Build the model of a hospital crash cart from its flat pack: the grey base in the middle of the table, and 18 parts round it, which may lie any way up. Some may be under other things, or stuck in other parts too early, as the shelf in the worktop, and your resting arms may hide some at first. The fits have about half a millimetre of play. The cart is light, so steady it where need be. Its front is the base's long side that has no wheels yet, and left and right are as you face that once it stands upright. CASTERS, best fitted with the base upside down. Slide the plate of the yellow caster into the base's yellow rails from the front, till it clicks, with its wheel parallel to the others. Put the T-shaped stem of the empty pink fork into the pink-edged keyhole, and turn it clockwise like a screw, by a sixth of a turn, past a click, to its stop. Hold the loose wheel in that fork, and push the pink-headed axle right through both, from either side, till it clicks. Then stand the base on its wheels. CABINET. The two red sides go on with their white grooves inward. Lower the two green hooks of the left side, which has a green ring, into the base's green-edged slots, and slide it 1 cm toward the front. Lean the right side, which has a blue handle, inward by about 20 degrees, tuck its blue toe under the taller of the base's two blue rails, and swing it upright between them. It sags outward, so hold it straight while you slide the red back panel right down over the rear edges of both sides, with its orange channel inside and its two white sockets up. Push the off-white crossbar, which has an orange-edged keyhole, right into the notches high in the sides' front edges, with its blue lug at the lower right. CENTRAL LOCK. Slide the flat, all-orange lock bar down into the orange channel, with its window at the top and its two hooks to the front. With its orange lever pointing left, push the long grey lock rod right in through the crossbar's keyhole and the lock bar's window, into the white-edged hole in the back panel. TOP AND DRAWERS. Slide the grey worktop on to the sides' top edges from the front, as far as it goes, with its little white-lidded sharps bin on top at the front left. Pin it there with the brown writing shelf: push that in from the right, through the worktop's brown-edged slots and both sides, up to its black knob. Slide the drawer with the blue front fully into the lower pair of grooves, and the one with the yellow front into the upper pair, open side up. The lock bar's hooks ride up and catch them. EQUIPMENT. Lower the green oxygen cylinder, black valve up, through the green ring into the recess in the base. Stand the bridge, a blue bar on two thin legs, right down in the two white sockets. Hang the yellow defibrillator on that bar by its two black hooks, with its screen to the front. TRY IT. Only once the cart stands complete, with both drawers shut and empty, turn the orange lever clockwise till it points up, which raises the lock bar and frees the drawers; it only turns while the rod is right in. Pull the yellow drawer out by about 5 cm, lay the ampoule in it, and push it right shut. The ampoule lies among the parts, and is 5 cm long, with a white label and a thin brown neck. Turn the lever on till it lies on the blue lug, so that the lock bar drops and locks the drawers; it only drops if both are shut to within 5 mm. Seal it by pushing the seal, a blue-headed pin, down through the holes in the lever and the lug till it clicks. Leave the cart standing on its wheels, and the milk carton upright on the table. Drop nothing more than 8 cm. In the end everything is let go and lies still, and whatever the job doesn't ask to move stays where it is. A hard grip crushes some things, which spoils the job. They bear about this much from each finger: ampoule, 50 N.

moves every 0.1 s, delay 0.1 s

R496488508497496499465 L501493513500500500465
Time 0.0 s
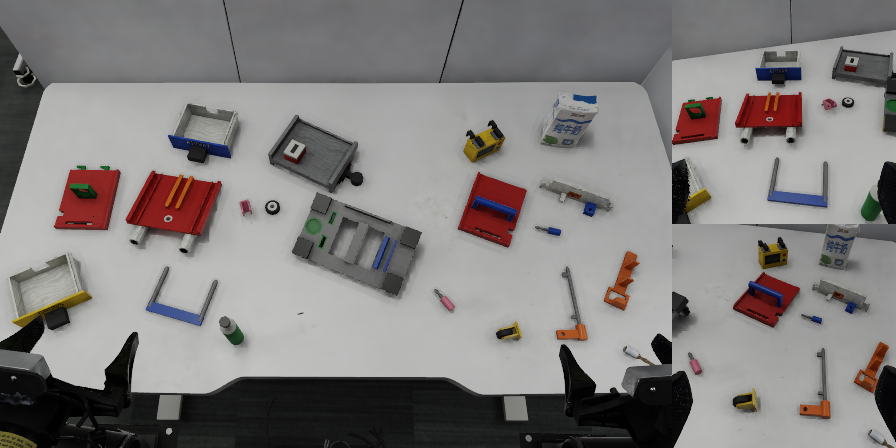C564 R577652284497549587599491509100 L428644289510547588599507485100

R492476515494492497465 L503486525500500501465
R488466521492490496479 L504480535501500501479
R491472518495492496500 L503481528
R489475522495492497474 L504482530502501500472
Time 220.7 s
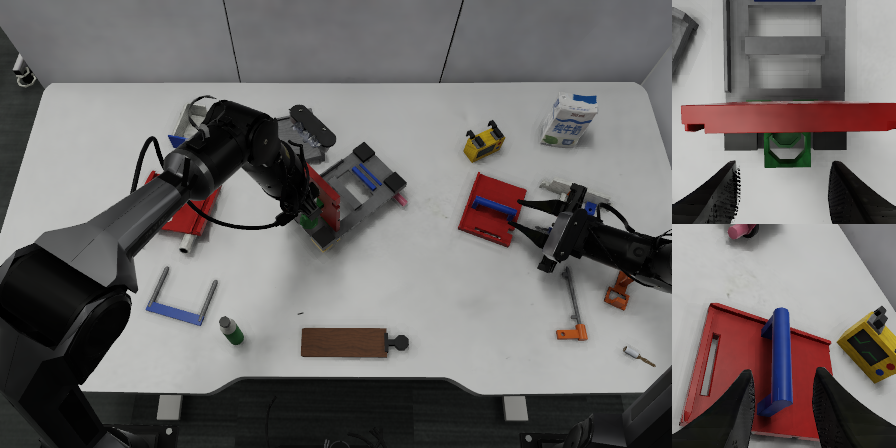C564 R574695350431543558534448578031 L485675347522596515564498423046

L501506503
L501506503
L501506503
L500505503
L500503502
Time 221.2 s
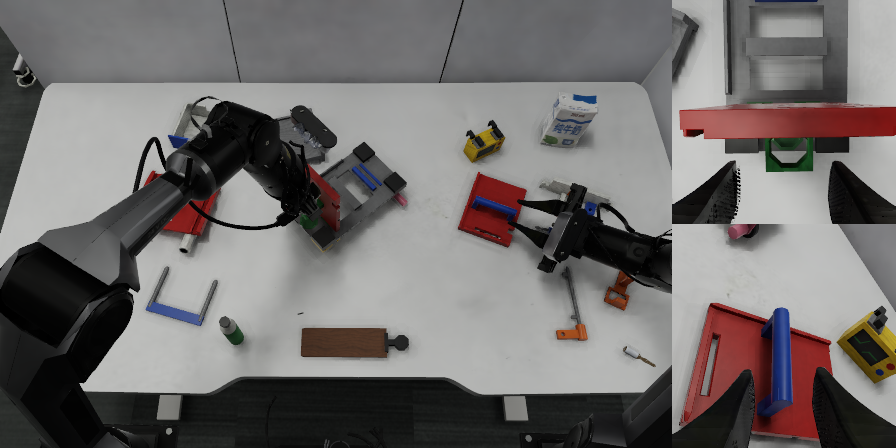C564 R574695350431543558534448578031 L485676347521596516563499423046

hold
hold
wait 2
R492504506 L502507499500499501500
R486508511 L504514499500498501500
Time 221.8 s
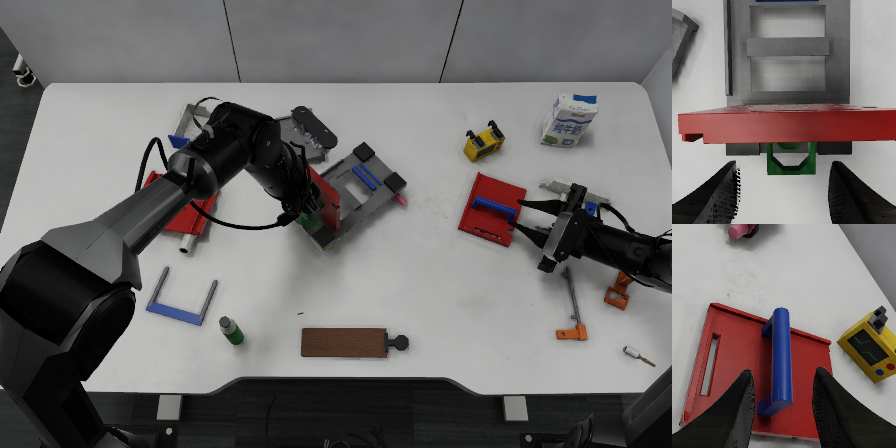C564 R573695350431543558534448578031 L485677348521596516563499422046

R488507511 L504513499
R490507512 L504514500
R491506512 L503512501499498500500
R491506512 L503512501
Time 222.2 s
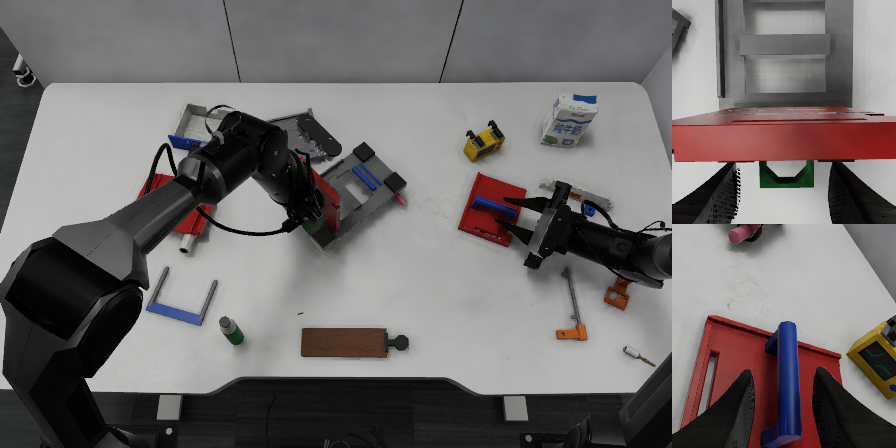C564 R569698353430543558534448579031 L486681347520597516563500423046

R493504510 L503510501
R497502507 L503509501
R500501504 L502508501
R501500503 L502508501
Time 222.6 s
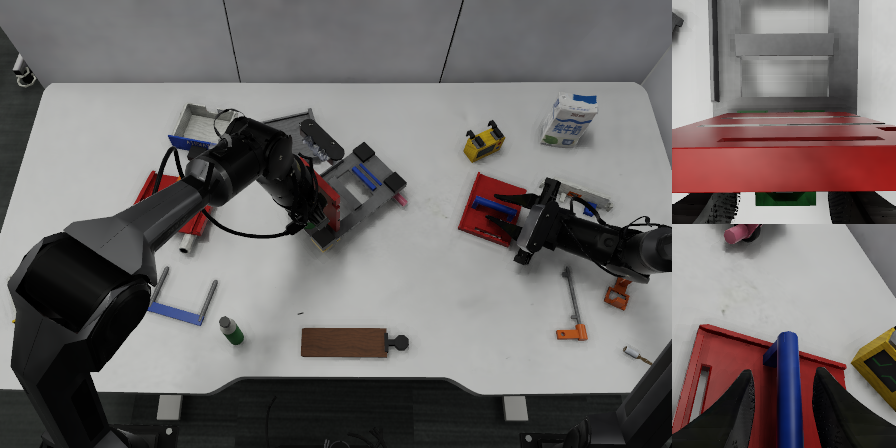C564 R566700355430543558533448579031 L487685348520597516564500423046

R501500503 L502509501
R502500503 L502509501
R502499502 L502507500
R501499502 L502503500
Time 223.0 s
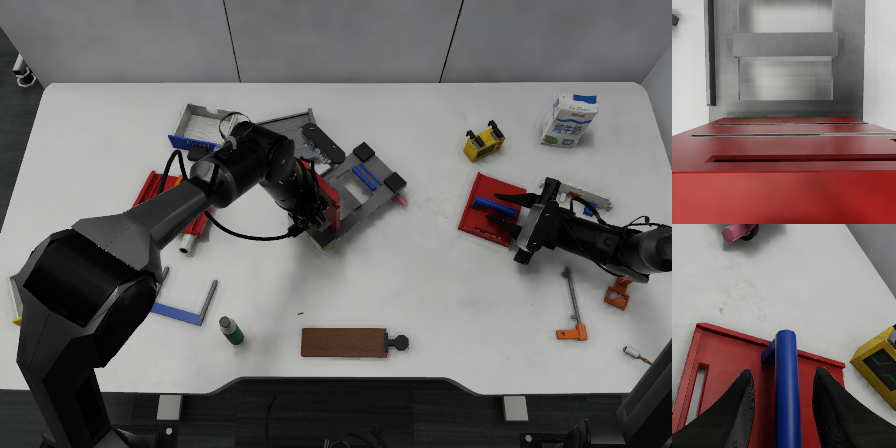C564 R566700355431543558534448579031 L487687348520597516564500423046

hold
hold
hold
hold
hold
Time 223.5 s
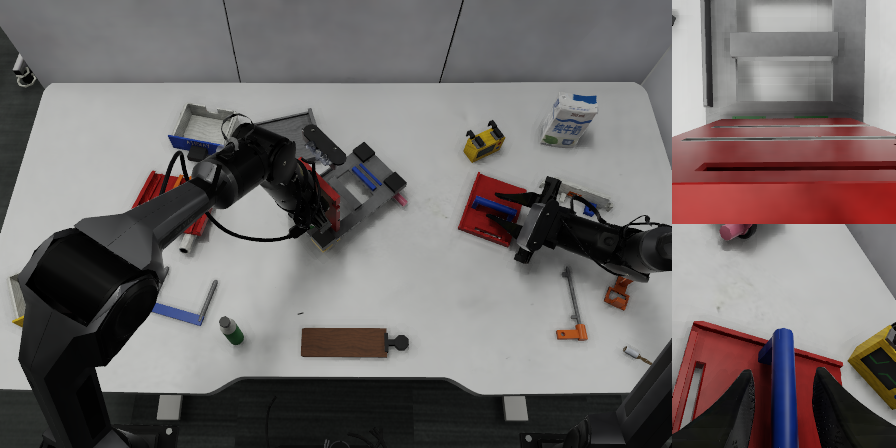C564 R566700355431543558534448578031 L487688348519597516564500423046

R500500500500500501470 L500500500500499500460
R500500500500500501470 L500500500500499500460
R500500500500500500484 L500500500500499500468
R500500500500500500489 L500500500500499500469
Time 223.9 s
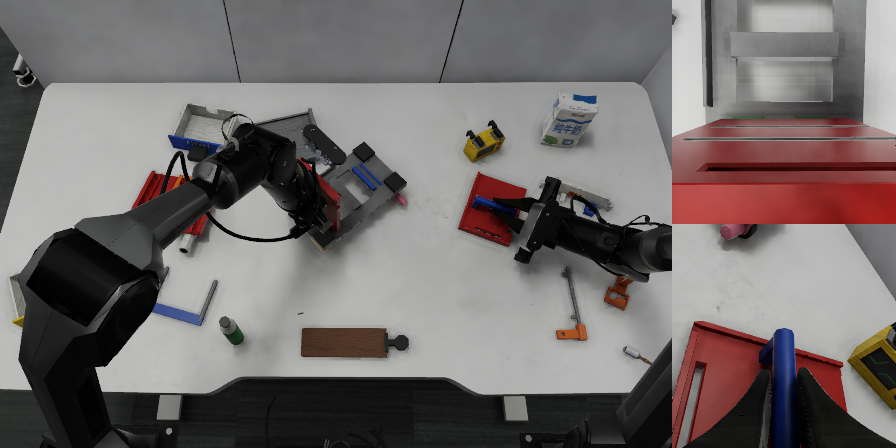C564 R566700356431543558533448578013 L487688348520597516565499424032

R500500500500500500489 L500500500500500500469
R500500500500500500489 L500500500500500500469
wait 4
R500493500
R500486500
R498477499499500501490
R496470498499500502490
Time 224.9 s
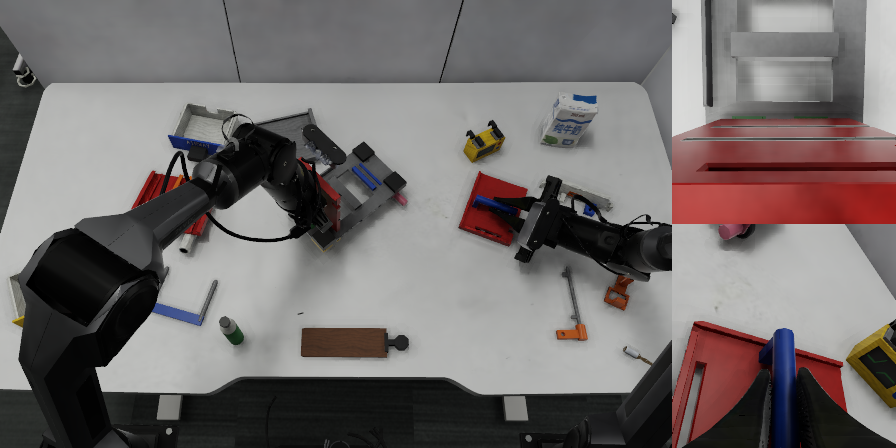C564 R567699356431543558534448579013 L487688348520597516565499424032

R489468496495500505490
R483471494492502507490
R476475491487503509490
R473479489484504511490
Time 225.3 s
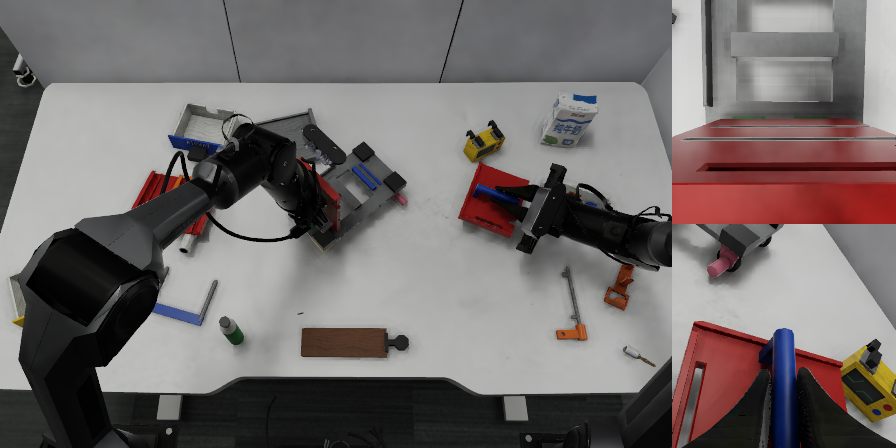C564 R564690356430543558538454580013 L487688348520597516565499424032

R471481487482505512490
R470482486481506513490
R470482487480507513490
R470482489480507513490
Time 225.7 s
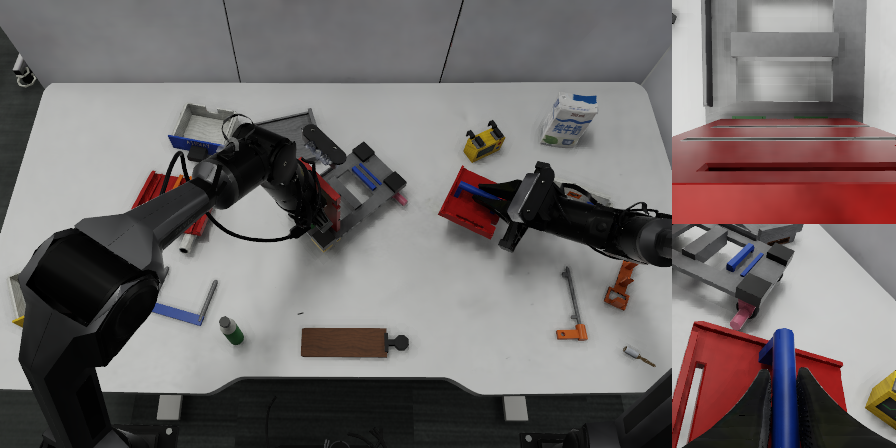C564 R554684353428545553548476584013 L487688348520597516565499424032

R472483493480508513490
R472484496480508513490
R472484502481508513490
R472483509482508513490
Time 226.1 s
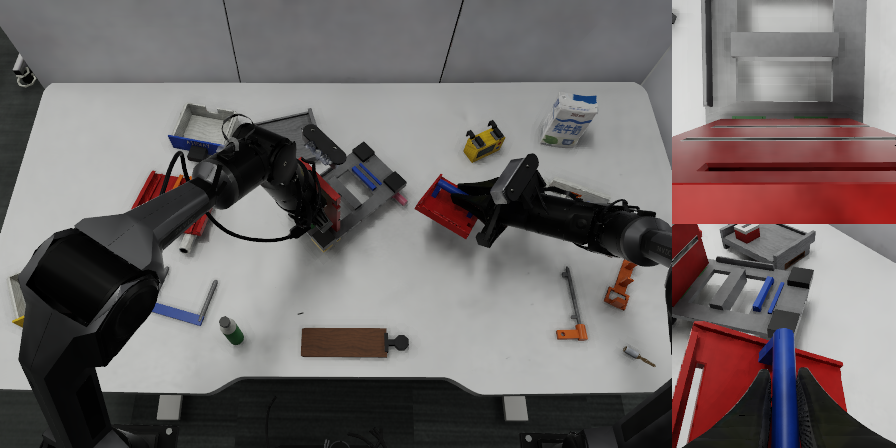C564 R545680351426546549556503583013 L487688348520597516565499424032

R472481516483509513490
R472481521483509514490
R471484524483509514490
R470487527483508513490
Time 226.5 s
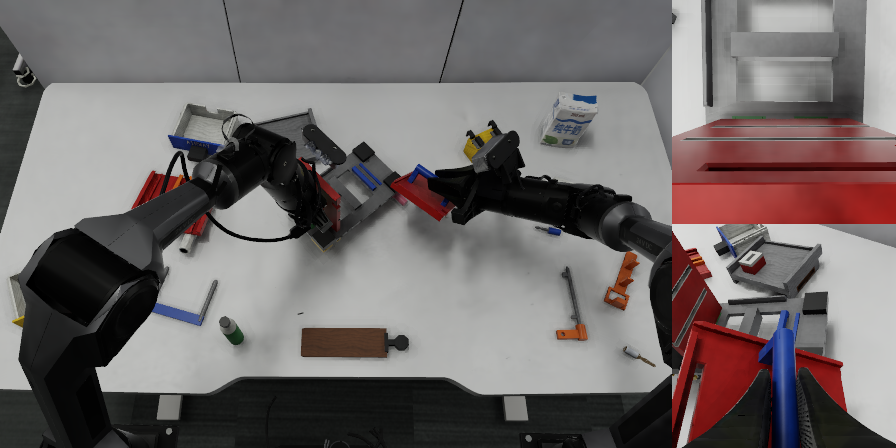C564 R535676356424544547561526575013 L487688348520597516565499424032

R468488528484508513490
R468488528484508513490
R478491519489506509490
R480491516490505508490
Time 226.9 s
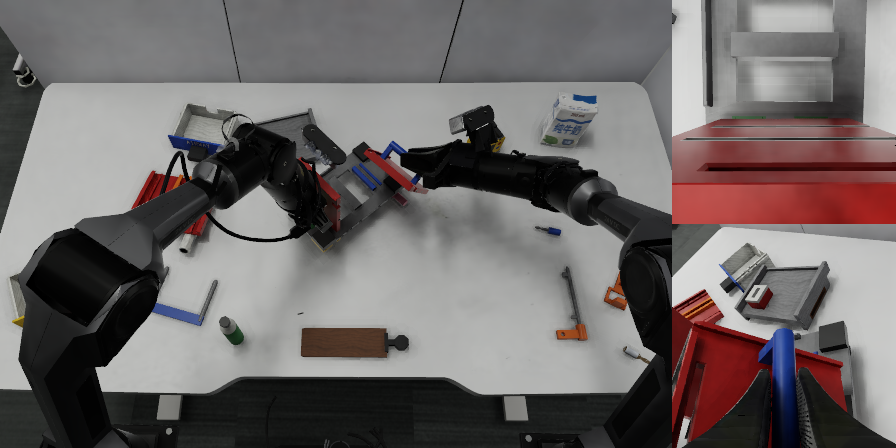C564 R526674363422542546562545564013 L487688348520597516565499424032

R480492514491504508490
R480491515492505508490
R483492512493504506490
R488497509496503505490
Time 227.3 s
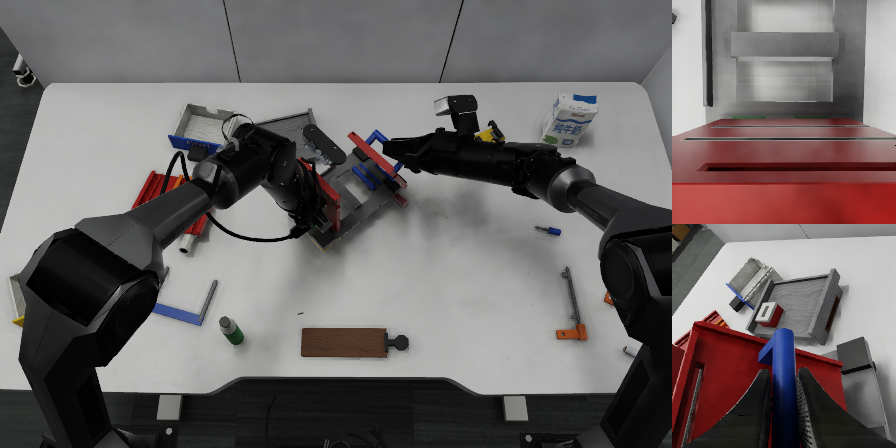C564 R518673368420541545560558554013 L487688348520597516565499424032

R493501507497502503490
R495504506499502502490
R496503505499502502490
R496502505
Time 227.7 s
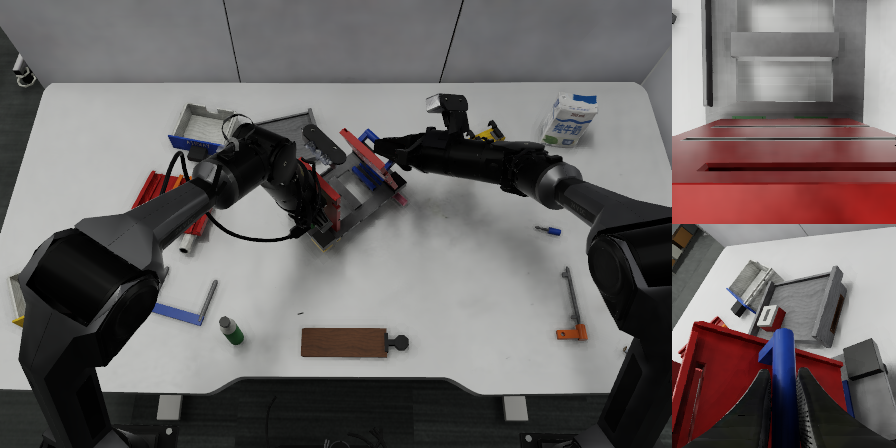C564 R516674370420541544560562550013 L487688348520597516565499424032

R496501505501501502490
R496501505501501502490
R497498505
R498495504
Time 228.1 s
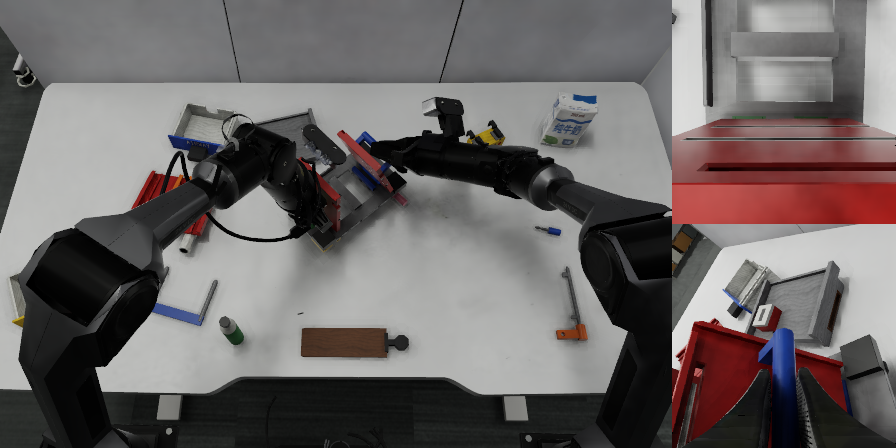C564 R515678371420540545559565548013 L487688348520597516565499424032

R499493503
R499493502
R499493502
R499494502
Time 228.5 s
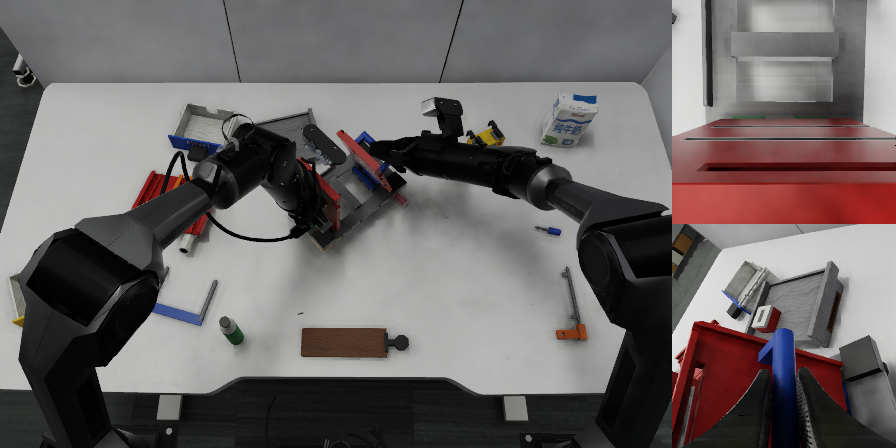C564 R514678371420540545559565548013 L487688348520597516565499424032

R499495501
R500496500
R500497500
R500497500
R500498500
R500498500
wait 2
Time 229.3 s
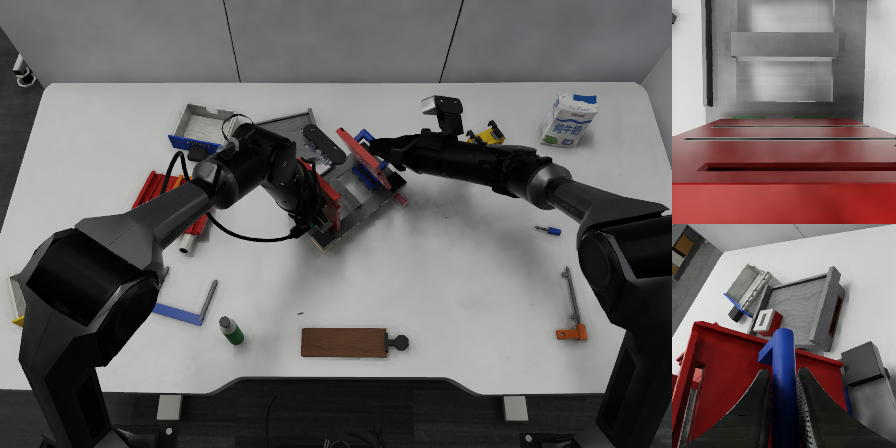C564 R514677371420539546559564548013 L487688348519597516565499424032

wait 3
R500501500
R500503500
R500504501
R500506501501499501490
R500507501
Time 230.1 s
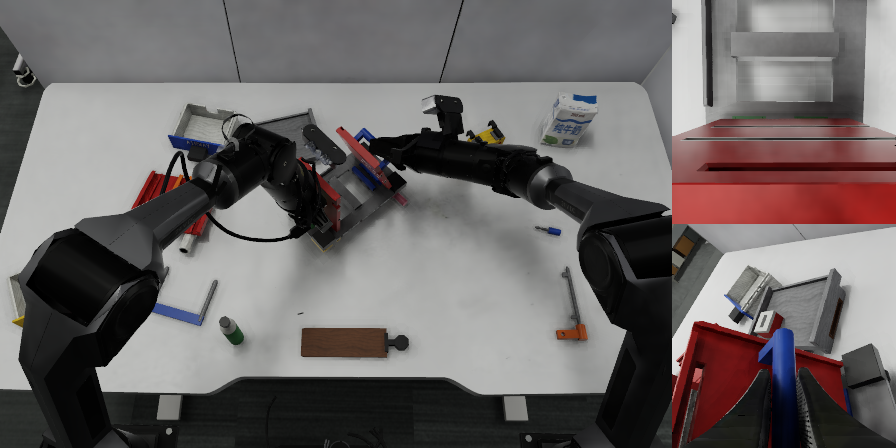C564 R514677372420539546559564549013 L487688348519597516565499424032

R500509500
R500509500
R500507499
R500506499
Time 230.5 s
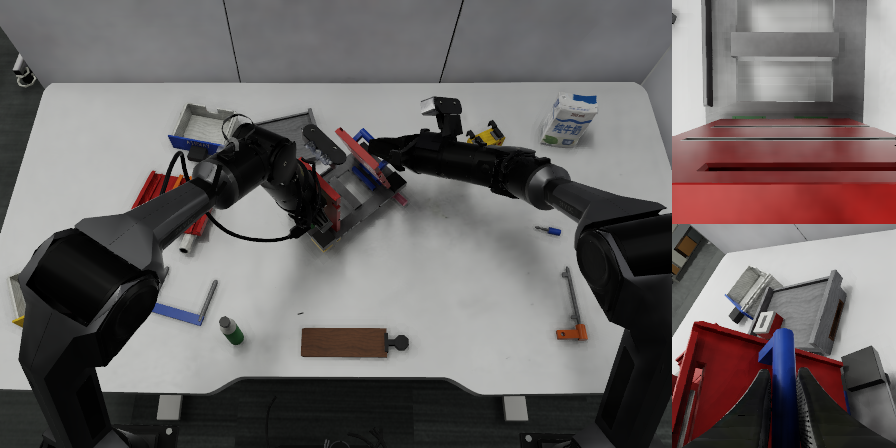C564 R514677372420538546559563550013 L487688348519597516565499424032

R500505499
R500505499
R500505499
R500505500
R501504500
R501502500
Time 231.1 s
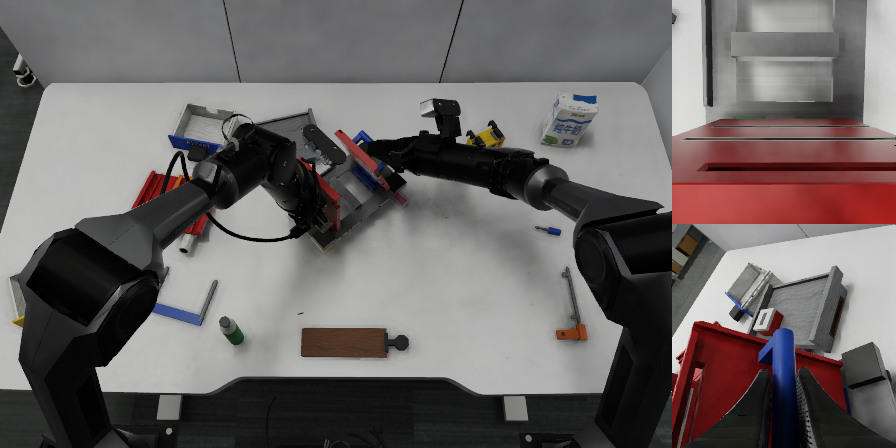C564 R513679371419538545558564550013 L487688348519597516565499424032

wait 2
R500501500
R499501499
R499502499
R499503498
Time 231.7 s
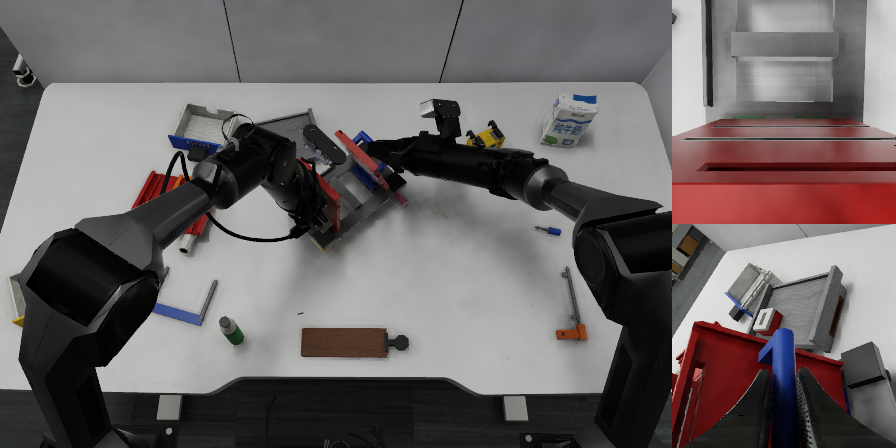C564 R513679372419538545558564550013 L487688348519597516565499424032

R498503497
R497504496
R496504495
R496504494
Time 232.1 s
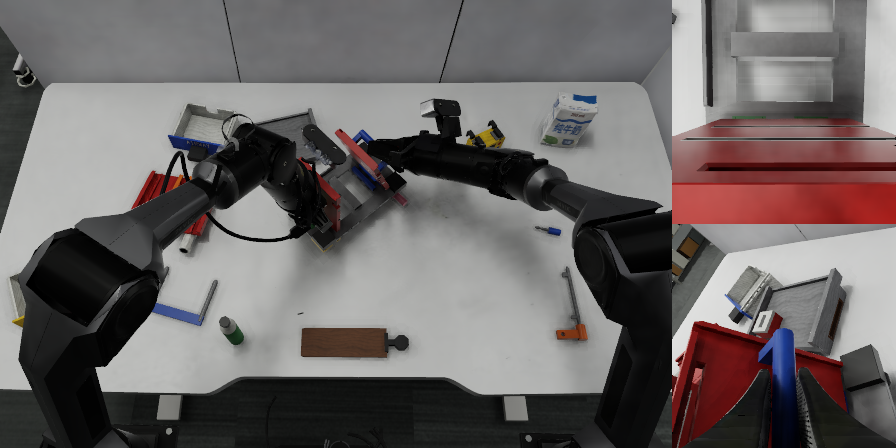C564 R514678372419537546558564550013 L487688348519597516565499424032

R496504494498499500490
R496504494
R495504494
R494504493
R494504493
R495504493
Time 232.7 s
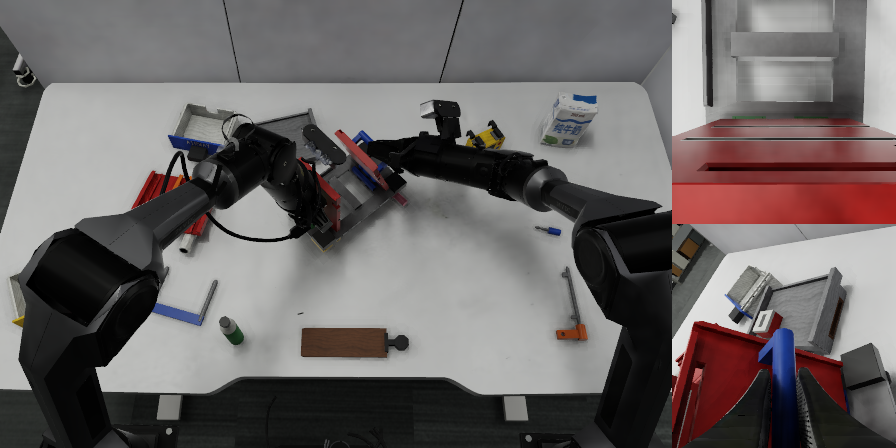C564 R513679372419537546558564550013 L487688348519597516565499424032

R496504495
R497503495
R497503495
R497503495
R497503496
R498501498
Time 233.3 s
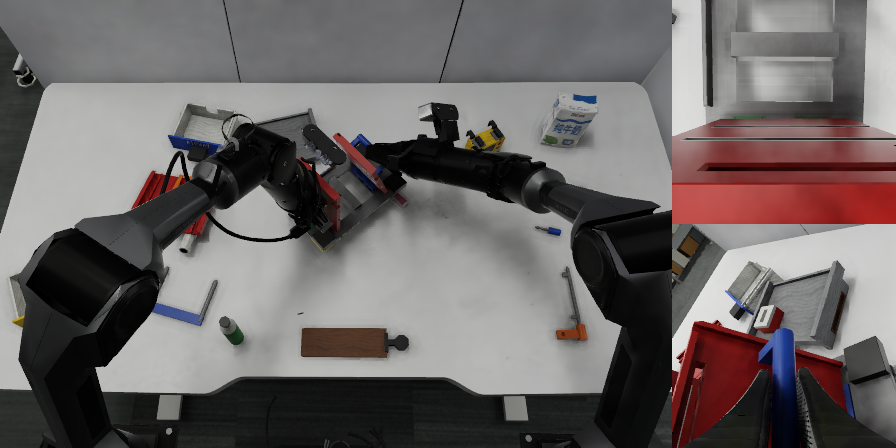C564 R513680371419537545558565550013 L487688348519597516565499424032

R498500498
R498500499
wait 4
R501501501497500503490
R504501503494500506490
R505501504492500509490
R506501505491499511490
R506501505492498511490
